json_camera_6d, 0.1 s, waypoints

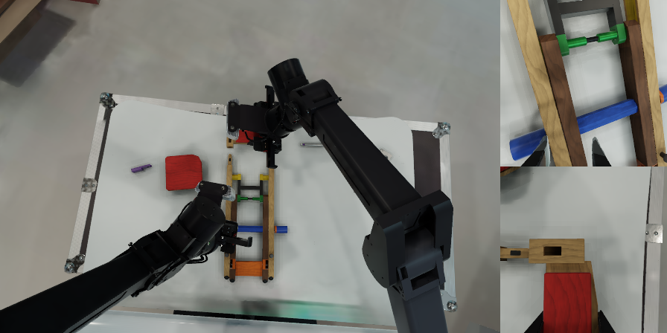R 5 -68 747, -50 18 85, 1 -98 21, 32. L -47 130 702, 39 0 92, 91 12 -39, 27. Camera 759, 0 -22 -98
{"right": {"position": [0.005, -0.068, 0.747], "rotation": [-0.866, -0.114, -0.487, 0.011, -0.978, 0.210], "gripper": 0.032}, "left": {"position": [-0.047, 0.130, 0.702], "rotation": [0.105, -0.993, -0.047, 0.913, 0.115, -0.391], "gripper": 0.027}}

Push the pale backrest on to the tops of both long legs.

{"right": {"position": [0.005, -0.065, 0.761], "rotation": [-0.861, -0.161, -0.483, 0.060, -0.974, 0.217], "gripper": 0.000}, "left": {"position": [-0.033, 0.129, 0.700], "rotation": [0.491, -0.832, -0.259, 0.720, 0.555, -0.417], "gripper": 0.027}}
